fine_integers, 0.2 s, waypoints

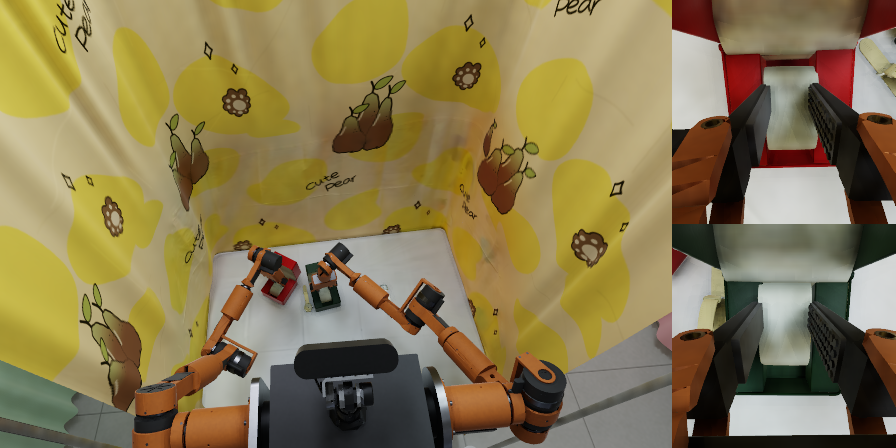R 551 44 58, 26 5 -96, 18 -98 0, 34. L 592 212 57, 17 -11 -98, -55 -84 0, 29. Camera -137 13 1481, 57 -2 -82, -8 -100 -3
55054,4444,5838,-30732,-2829,-4194,3420,59214,21229,5668,29429,-8760,3042,2860

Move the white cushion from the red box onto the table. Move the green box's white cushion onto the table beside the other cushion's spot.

55090,4414,6164,-30718,-2817,-4190,1416,59226,21261,6774,29416,-8753,3066,1627
